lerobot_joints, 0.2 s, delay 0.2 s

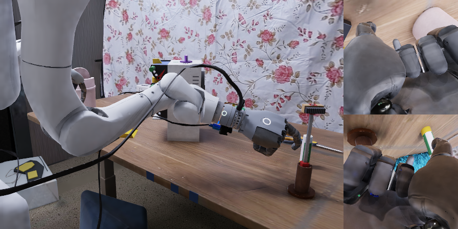R joints -60 11 -2 -110 -52 -62 -20, 526 -397 83, 62 -10 -78, 15 99 -1, 45, tips -62 -141 231, -59 -195 231, -25 -142 131, -7 -151 124, 12 -154 121. L joints 98 26 -5 -147 87 29 -46, 354 343 101, 4 16 -99, 83 54 13, 41, tips -57 140 228, -57 193 228, -20 145 129, -1 149 124, 18 154 119. Camera -250 -674 394, 72 63 -28, 66 -75 0
{"right_j1.pos": -60.0, "right_j2.pos": 10.7, "right_j3.pos": -2.5, "right_j4.pos": -110.0, "right_j5.pos": -51.7, "right_j6.pos": -61.8, "right_j7.pos": -20.3, "right_grip.pos": 47, "right_thumb_x.pos": -61.7, "right_thumb_y.pos": -140.7, "right_thumb_z.pos": 231.2, "right_index_x.pos": -58.6, "right_index_y.pos": -194.5, "right_index_z.pos": 231.0, "right_middle_x.pos": -25.5, "right_middle_y.pos": -142.3, "right_middle_z.pos": 130.9, "right_ring_x.pos": -7.0, "right_ring_y.pos": -150.6, "right_ring_z.pos": 123.7, "right_little_x.pos": 12.3, "right_little_y.pos": -154.4, "right_little_z.pos": 120.8, "left_j1.pos": 98.0, "left_j2.pos": 26.3, "left_j3.pos": -5.1, "left_j4.pos": -147.3, "left_j5.pos": 86.8, "left_j6.pos": 29.1, "left_j7.pos": -45.9, "left_grip.pos": 44, "left_thumb_x.pos": -56.6, "left_thumb_y.pos": 139.9, "left_thumb_z.pos": 227.9, "left_index_x.pos": -57.1, "left_index_y.pos": 192.8, "left_index_z.pos": 228.2, "left_middle_x.pos": -20.3, "left_middle_y.pos": 145.4, "left_middle_z.pos": 129.0, "left_ring_x.pos": -1.0, "left_ring_y.pos": 148.7, "left_ring_z.pos": 123.5, "left_little_x.pos": 18.0, "left_little_y.pos": 153.6, "left_little_z.pos": 118.7}

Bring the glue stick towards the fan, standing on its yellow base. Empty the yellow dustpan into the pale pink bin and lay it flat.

{"right_j1.pos": -45.1, "right_j2.pos": 14.6, "right_j3.pos": 5.4, "right_j4.pos": -91.3, "right_j5.pos": -41.8, "right_j6.pos": -58.2, "right_j7.pos": -37.9, "right_grip.pos": 50, "right_thumb_x.pos": -61.5, "right_thumb_y.pos": -141.2, "right_thumb_z.pos": 231.2, "right_index_x.pos": -58.6, "right_index_y.pos": -194.5, "right_index_z.pos": 231.0, "right_middle_x.pos": -25.5, "right_middle_y.pos": -142.4, "right_middle_z.pos": 130.7, "right_ring_x.pos": -7.0, "right_ring_y.pos": -150.6, "right_ring_z.pos": 123.8, "right_little_x.pos": 12.3, "right_little_y.pos": -154.4, "right_little_z.pos": 120.8, "left_j1.pos": 78.6, "left_j2.pos": 16.7, "left_j3.pos": 20.2, "left_j4.pos": -136.5, "left_j5.pos": 117.7, "left_j6.pos": 35.1, "left_j7.pos": -67.3, "left_grip.pos": 42, "left_thumb_x.pos": -56.6, "left_thumb_y.pos": 139.9, "left_thumb_z.pos": 227.9, "left_index_x.pos": -57.1, "left_index_y.pos": 192.9, "left_index_z.pos": 228.2, "left_middle_x.pos": -20.3, "left_middle_y.pos": 145.5, "left_middle_z.pos": 129.0, "left_ring_x.pos": -1.0, "left_ring_y.pos": 148.7, "left_ring_z.pos": 123.5, "left_little_x.pos": 18.0, "left_little_y.pos": 153.6, "left_little_z.pos": 118.7}
